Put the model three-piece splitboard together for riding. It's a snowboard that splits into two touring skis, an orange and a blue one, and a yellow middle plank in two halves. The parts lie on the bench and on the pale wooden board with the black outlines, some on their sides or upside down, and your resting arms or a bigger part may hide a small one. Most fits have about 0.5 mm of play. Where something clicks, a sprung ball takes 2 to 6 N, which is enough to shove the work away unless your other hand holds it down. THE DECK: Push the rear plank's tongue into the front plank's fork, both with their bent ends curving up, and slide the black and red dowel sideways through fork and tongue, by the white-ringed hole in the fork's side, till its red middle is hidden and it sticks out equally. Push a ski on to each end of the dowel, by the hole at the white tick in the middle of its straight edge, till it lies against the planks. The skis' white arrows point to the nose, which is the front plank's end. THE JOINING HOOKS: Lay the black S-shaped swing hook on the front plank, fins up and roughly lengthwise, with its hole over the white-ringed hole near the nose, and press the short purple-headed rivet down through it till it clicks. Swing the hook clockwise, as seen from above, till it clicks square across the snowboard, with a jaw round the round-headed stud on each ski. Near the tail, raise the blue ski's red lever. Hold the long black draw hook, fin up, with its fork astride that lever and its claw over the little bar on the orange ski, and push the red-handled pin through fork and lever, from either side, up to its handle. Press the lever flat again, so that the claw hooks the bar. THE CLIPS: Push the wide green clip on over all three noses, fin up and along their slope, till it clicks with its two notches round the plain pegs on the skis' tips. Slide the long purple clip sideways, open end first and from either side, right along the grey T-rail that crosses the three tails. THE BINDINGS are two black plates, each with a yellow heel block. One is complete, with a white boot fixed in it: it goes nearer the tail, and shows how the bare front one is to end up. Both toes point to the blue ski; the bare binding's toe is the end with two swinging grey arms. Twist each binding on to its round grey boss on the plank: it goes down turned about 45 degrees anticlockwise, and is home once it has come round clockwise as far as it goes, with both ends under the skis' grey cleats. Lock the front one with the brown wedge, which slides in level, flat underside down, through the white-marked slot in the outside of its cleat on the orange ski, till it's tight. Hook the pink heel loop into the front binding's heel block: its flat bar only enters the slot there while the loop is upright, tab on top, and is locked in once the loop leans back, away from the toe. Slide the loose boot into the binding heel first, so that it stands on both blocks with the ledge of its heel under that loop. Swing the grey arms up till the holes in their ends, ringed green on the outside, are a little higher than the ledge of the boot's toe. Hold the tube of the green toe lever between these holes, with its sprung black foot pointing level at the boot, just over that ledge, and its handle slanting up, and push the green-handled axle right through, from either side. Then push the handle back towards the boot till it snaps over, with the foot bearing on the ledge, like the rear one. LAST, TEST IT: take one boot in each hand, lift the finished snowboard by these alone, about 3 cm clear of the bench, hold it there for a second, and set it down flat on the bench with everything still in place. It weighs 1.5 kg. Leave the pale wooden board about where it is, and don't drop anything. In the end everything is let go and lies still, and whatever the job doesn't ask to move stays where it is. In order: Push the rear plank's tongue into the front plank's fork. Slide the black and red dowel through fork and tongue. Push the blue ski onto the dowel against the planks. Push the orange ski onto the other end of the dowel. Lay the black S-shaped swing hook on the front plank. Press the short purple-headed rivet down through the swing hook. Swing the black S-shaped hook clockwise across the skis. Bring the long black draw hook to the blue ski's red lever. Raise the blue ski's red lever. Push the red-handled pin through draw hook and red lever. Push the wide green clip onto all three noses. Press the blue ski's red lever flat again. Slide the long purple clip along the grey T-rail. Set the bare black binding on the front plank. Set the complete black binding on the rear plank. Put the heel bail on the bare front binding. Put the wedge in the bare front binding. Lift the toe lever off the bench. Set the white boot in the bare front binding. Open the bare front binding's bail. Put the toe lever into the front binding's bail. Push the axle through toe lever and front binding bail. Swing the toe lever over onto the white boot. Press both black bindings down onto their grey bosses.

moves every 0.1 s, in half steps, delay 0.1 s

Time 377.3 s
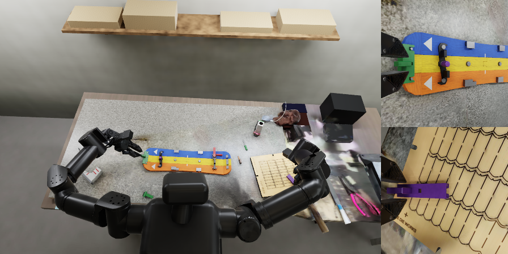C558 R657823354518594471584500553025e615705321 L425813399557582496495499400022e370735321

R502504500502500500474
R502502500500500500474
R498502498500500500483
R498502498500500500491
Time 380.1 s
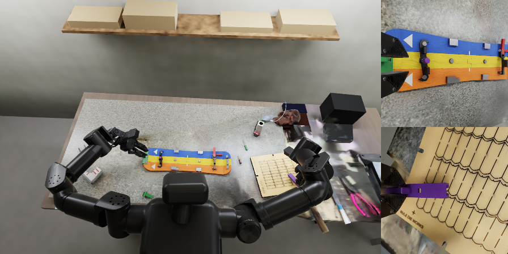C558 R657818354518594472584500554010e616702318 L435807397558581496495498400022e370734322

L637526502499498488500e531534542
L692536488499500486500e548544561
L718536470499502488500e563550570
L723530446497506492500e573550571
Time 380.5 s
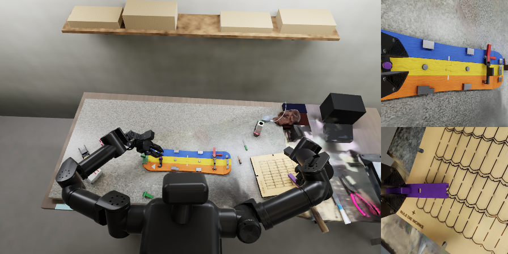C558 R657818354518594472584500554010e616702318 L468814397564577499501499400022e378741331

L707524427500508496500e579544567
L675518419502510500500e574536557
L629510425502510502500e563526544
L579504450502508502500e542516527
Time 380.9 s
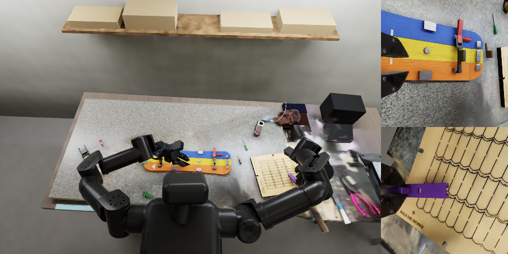C558 R657818354518594472584500554010e616702318 L499819386564576498498499400022e389748341

L534500477e519506513
L510498495
hold
hold
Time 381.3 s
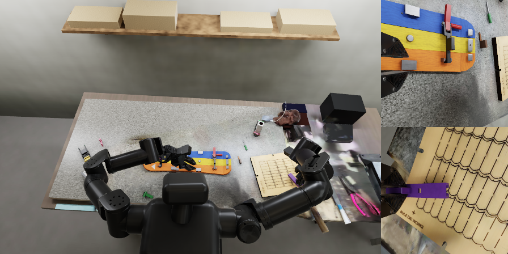C558 R657818354518594472584500554010e616702318 L506819381564577497495500400022e394750344

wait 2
L508508497500500500507
L512514497500500500507
L512514497498500500506
L510512497498500500506
L510512497500500500505
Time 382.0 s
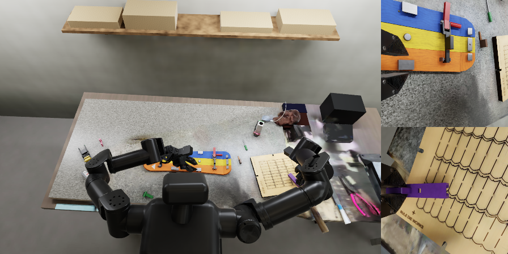C558 R657818354518594472584500554010e616702318 L508821381564577497495500400029e395751344

L510514497
L508512497
L506510498
L506510498
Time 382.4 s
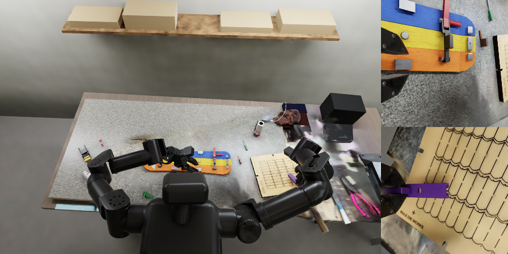C558 R657818354518594472584500554010e616702318 L510822381564577497495500400032e397752345

L508510497
L508510499
L506510500
L504508500
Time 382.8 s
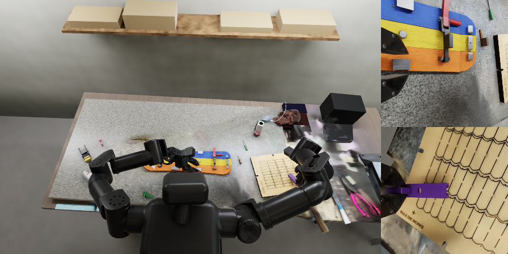C558 R657818354518594472584500554010e616702318 L511824381564577497495500400032e398753345

L504508498
L506508500
L506510498
L506510500
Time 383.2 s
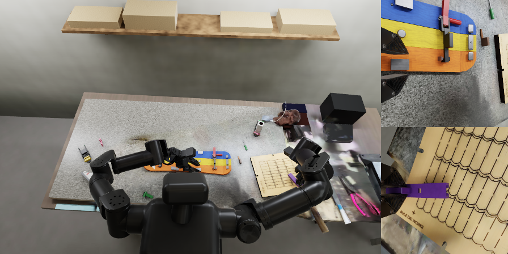C558 R657818354518594472584500554010e616702318 L512825381564577497495500400032e399753345

L506510498
L506508498
L504508498
L504508500
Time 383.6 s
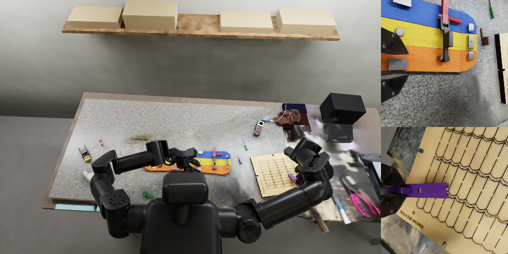C558 R657818354518594472584500554010e616702318 L513826380564577497495500400032e400754345

L502506500500500500467
L502504500500500500467
L500502500500500500476
L500502500500500500480
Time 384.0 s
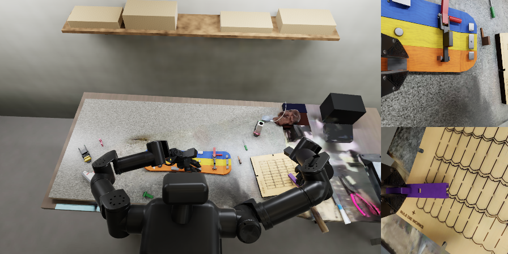C558 R657818354518594472584500554010e616702318 L514827380564577497495500400020e400755345

L500502500500500500480
L500502500500500500480
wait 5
R501500508500496500490e498500504
R502494534502486500490e495498510
R499488570506472498490e489496521
R491480605510460495490e482492529
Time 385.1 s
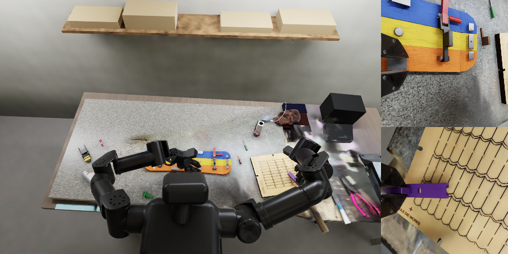C558 R657817358521594474580499559010e615701320 L514827381564577497495500400020e400755345

R477476632510446495490e477490538
R457472651508436493490e471490544
R429472663506426494490e465492549
R400474666504418496490e460494553
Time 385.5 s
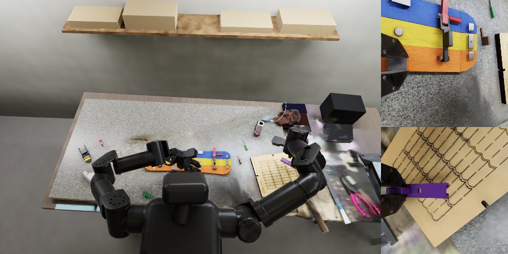C558 R650811390534594494543491590010e609699328 L514827381564577497495500400020e400755345

R373480655498412494491e456496555
R348486641493408492491e450500558
R326496621487404493491e446504558
R318504593483404491491e442508556
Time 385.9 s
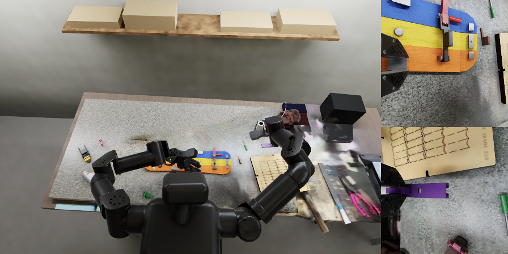C558 R625807417537592512486493599010e601699338 L514827381564577497495500400020e400755345

R318514565481408487491e440512552
R323520543481410485491e439514548
R333524522479416483491e439518544
R352524507479422481491e441520538
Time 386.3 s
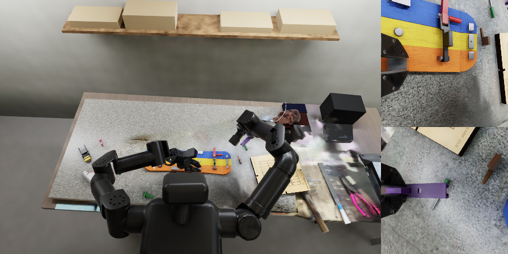C558 R590809429535591523428510568010e589701348 L514827381564577497495500400020e400755345

R369524497481428481491e444520534
R391520494485438481491e450518528
R411516490487450483491e456518523
R431514491489460487491e465516517
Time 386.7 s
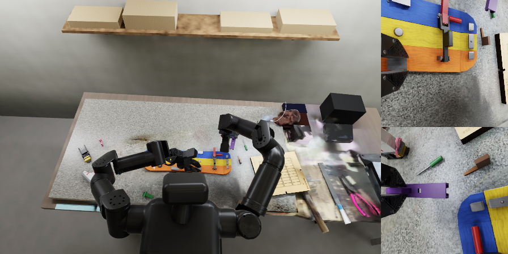C558 R567813429535589529407529524010e579704354 L514827381564577497495500400020e400755345

R449510494491470491491e473512512
R470508494496482494491e484508507
R486504497498494498491e494504502
R496504496
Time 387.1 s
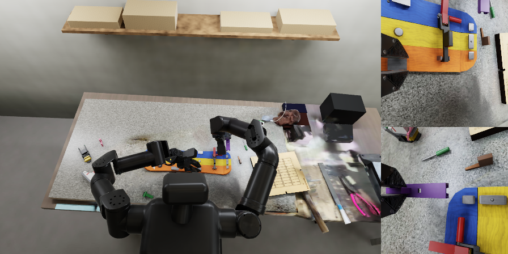C558 R558814428535588532407536506010e574706356 L514827381564577497495500400020e400755345

hold
hold
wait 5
R500506498
R500512496
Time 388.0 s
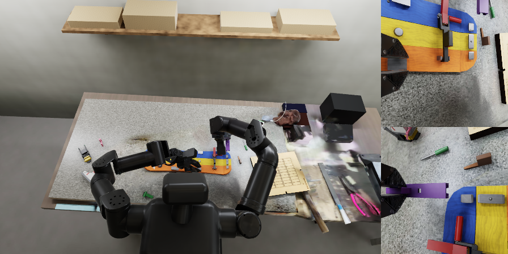C558 R558815428535588531407535506010e574706356 L514827381564577497495500400020e400755345

R500514498
R500514498
R500512498502498498491
R502512498
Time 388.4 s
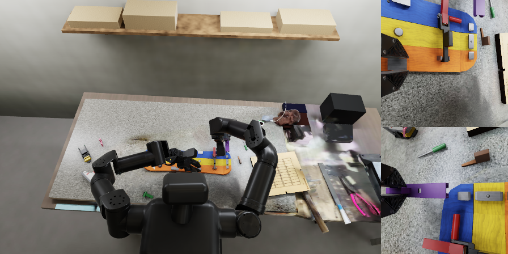C558 R558817428536588532407536506010e574708357 L514827381564577497495500400020e400755345

R502512496
R502510498
R502508498
R502508498
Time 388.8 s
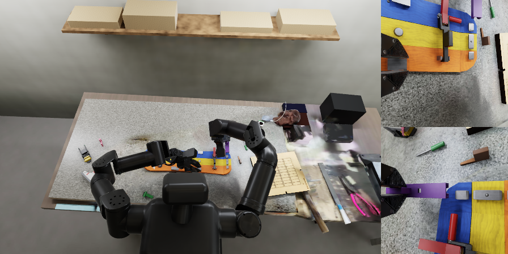C558 R558819427536588532407536505010e574709357 L514827381564577497495500400020e400755345

R502508498
R502508498
R502508498
R502506500
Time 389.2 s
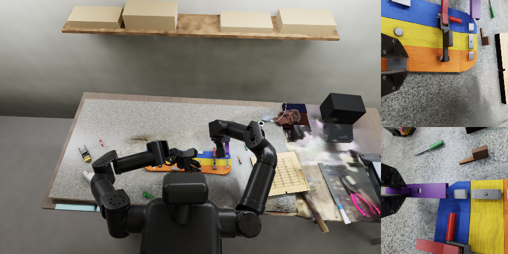C558 R558820427536588532407536505010e574709357 L514827381564577497495500400020e400755345

R500506500
R500506500
R502506500
R502506500
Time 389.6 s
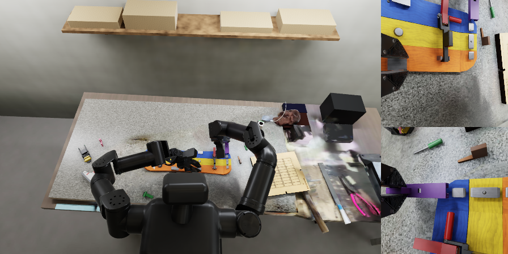C558 R558821426536588532407536505010e574710357 L514827381564577497495500400020e400755345

R502506500
R502506500
R502506500e508510497
R502506500e508510497
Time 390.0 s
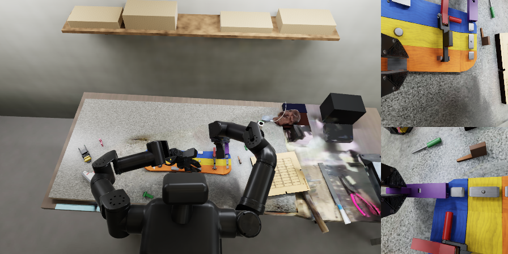C558 R558822426536588532407536505010e574711357 L514827381564577497495500400020e400755345

R502506498
hold
hold
hold
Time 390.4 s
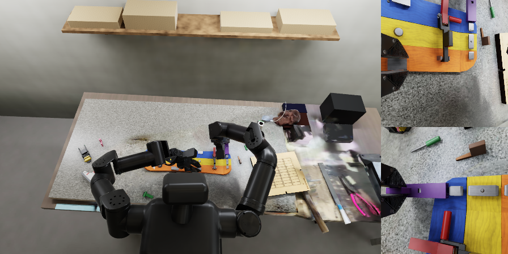C558 R558823426536588532407536505010e574712357 L514827381564577497495500400020e400755345

hold
R502500498
hold
R500500494
R500500494
R499500492
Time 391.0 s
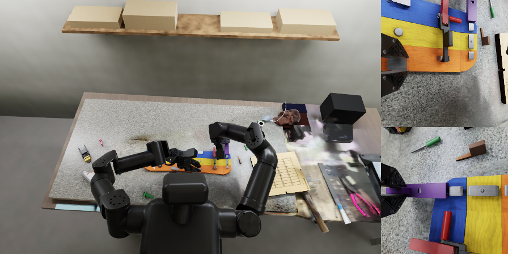C558 R558822426536588532407536505010e575712357 L514827381564577497495500400020e400755345

R499500492
R499500492
R499500492
R499500492
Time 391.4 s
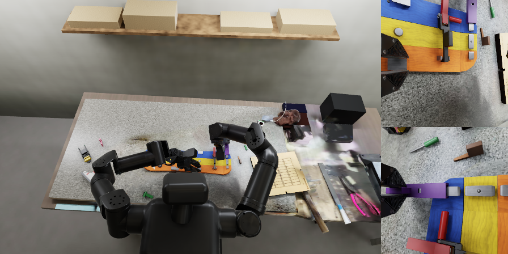C558 R558822425536588532407536505010e576711356 L514827381564577497495500400020e400755345

R500500494
R499500490
R499500484
R499500482
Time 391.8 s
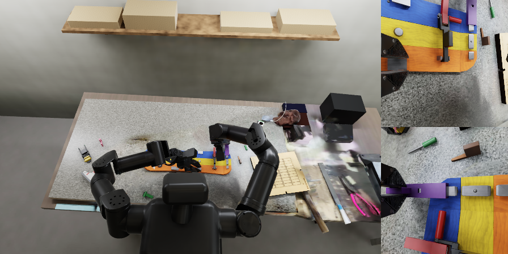C558 R558822423536588532407536505010e577711356 L514827381564577497495500400020e400755345

R499500484
R499500484
R499500484
R499500490
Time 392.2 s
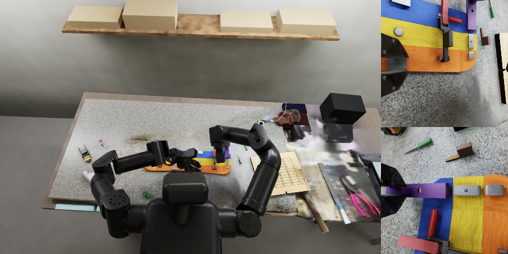C558 R557823420536588532407536505010e578710355 L514827381564577497495500400020e400755345

R501500490
R501500488
R501500488
R499500490
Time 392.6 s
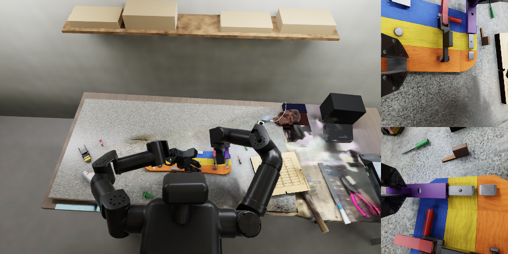C558 R557823418536588532407536505010e580710355 L514827381564577497495500400020e400755345

R499500490
R501500490
R501500492
R501500492
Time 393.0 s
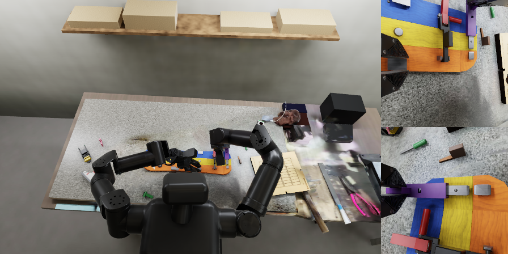C558 R557823417536588532407536505010e581710354 L514827381564577497495500400020e400755345

R499500492
R499500492
R502500494
R502500494
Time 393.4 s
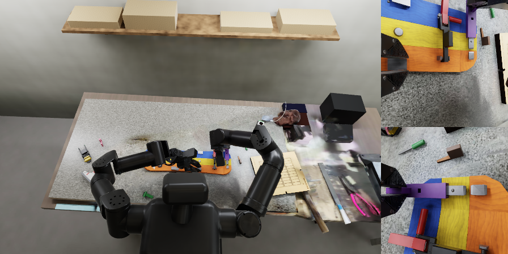C558 R557823416536588532407536505010e581710354 L514827381564577497495500400020e400755345

R500500494
R499500492
R499500492
R500500494
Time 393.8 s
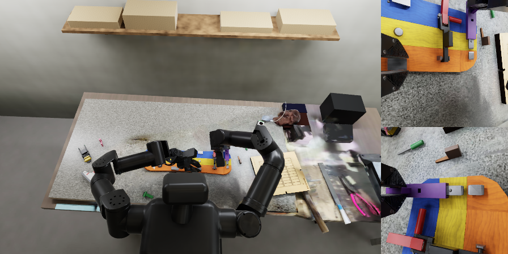C558 R557823415536588532407536505010e582710354 L514827381564577497495500400020e400755345

R502500494
R501500492
R499500492
R500500496
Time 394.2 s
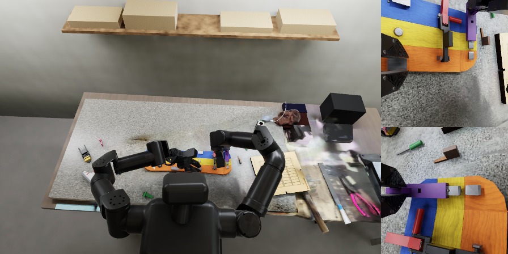C558 R557823414536588532407536505010e582710353 L514827381564577497495500400020e400755345

hold
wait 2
R499500492
R501500486
R501500482
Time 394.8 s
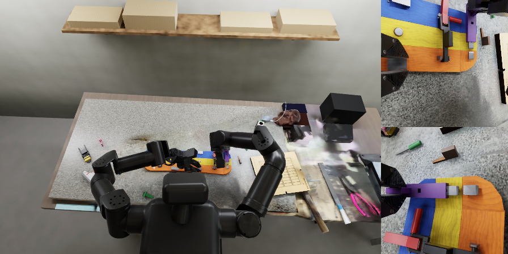C558 R557823413536588532407536505010e583709353 L514827381564577497495500400020e400755345

R501500482500502498490
R499500484
R499502482
R499502482
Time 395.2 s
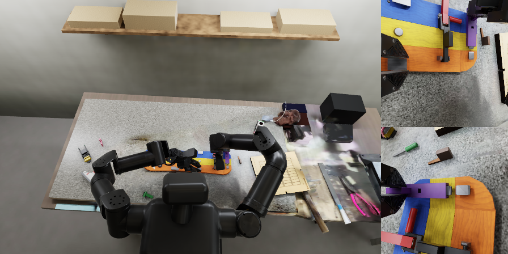C558 R557822410537587532407537506010e584709352 L514827381564577497495500400020e400755345

R499500482
R499500488
R499500490
R499500490
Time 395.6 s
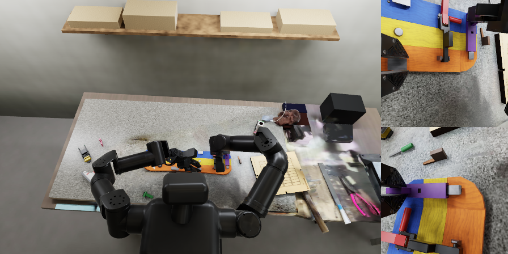C558 R557823407537587532407537506010e585709352 L514827381564577497495500400020e400755345

R499500490
R499500490
R499500490
R499502490
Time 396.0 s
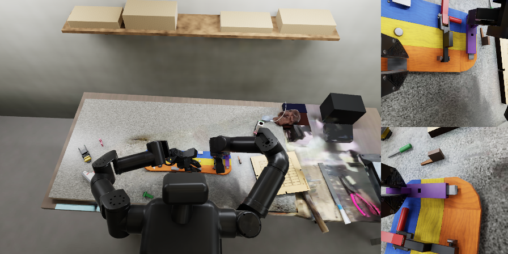C558 R557822406537587532407537506010e586709351 L514827380564577497495500400020e400755345

R499502490498500498490
R499502490
R497502488
R497502488
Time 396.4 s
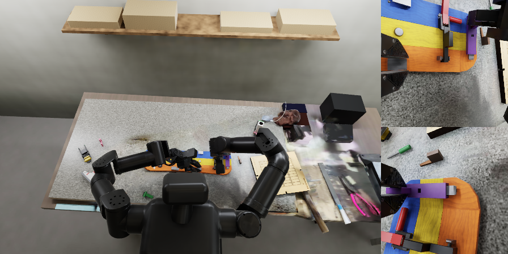C558 R557822405538587532408538507010e586709351 L514827380564577496495500400020e400755345

R497502488
R497502488
R497502486
R497502486
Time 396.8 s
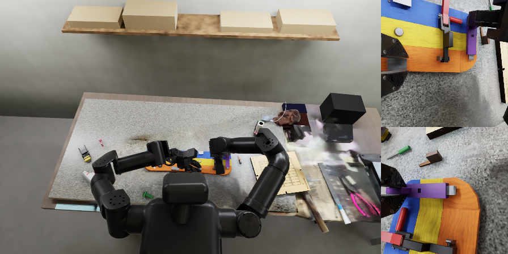C558 R557822404538587532408538507010e587709351 L514827380564577496494500400020e400755345

R495502486 L498502502
R495502486 L498502504
R495502486 L496502504
R495504484 L496502504
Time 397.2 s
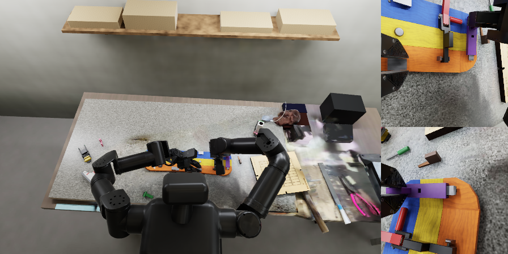C558 R557822404538587532408538507010e587709351 L514827380564577496494499400020e401755345

R495504484 L496502504
R495504484 L496502506
R493504484 L496502506
R493504486 L496502506
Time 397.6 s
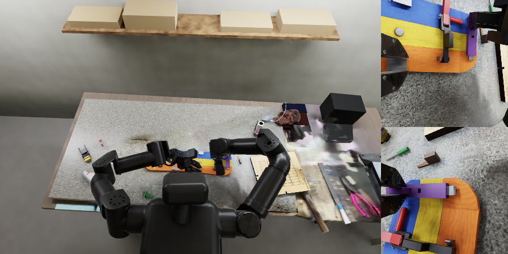C558 R557822403538586533408538507010e587709351 L514827379564577496494499400020e401755345

R493504486 L496502506
R493504488 L496502506
R493504488 L496502506
R493504488 L496502506
R493504488 L496502506
R493504488 L496502506
R493504488 L496502506
R493504488 L496502506
R493504488 L496502506
R493504488 L496502506
R493504488 L496502506
R495504488494500502491 L496502506
R497506488494500502491 L496502506
R497506492 L497502508
R498506494496502502491 L495502508
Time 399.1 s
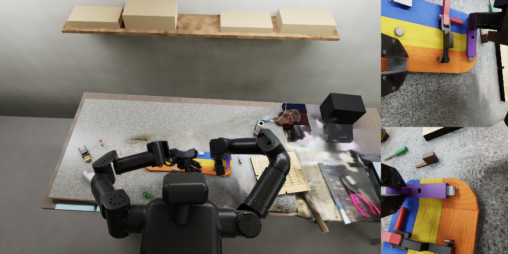C558 R558822403538587531408538507010e587709351 L514827379564576495494499400020e401755345

R500506494 L495502508
R500506496496502500491 L497502508
R500506494 L497502508
R499504492 L495502508
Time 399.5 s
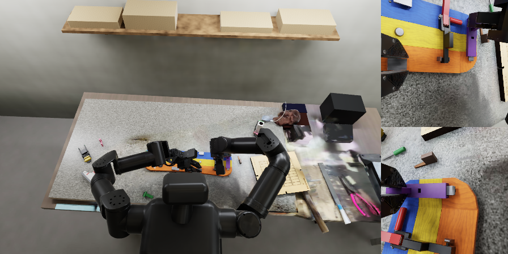C558 R558823402538588529408538508010e587709351 L514827379564576495494499400020e401755345

R499504492 L495502508
R497504490 L497502508
R497504488 L497502508
R497504488 L495502508
